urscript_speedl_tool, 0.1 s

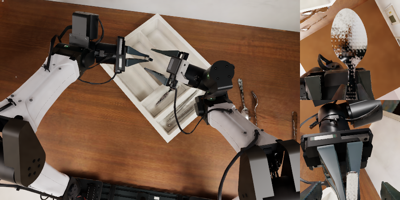R 7 493 253, -93 -7 36, 35 -45 82, 53. L -12 523 275, 96 27 2, 12 -48 87, 10. Camera 747, 0 96 27, 100 0 0

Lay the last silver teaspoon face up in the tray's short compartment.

speedl(in_tool([0.000, 0.007, 0.002, 0.04, 0.01, -0.04]), a=5) # right
rq_move(120) # right
speedl(in_tool([0.000, 0.000, 0.000, 0.00, 0.00, 0.00]), a=5) # left
rq_move(255) # left
